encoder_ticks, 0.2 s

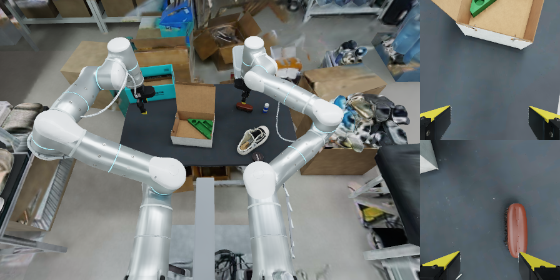R joints -15 55 8 100 -79 2 70, 882 -227 170, 0 0 -100, 92 -38 0, 62. L joints 127 86 8 96 54 14 -11, 739 392 270, 0 0 -100, -99 -12 0, 85. Camera -117 -18 1266, 53 2 -85, 0 -100 -2
1881,2670,2140,3183,1150,2075,2842,62,3488,3024,2135,3139,2660,2205,1918,85

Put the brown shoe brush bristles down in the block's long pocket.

1883,2659,2131,3157,1147,2080,2828,62,3488,3024,2135,3139,2660,2205,1918,85
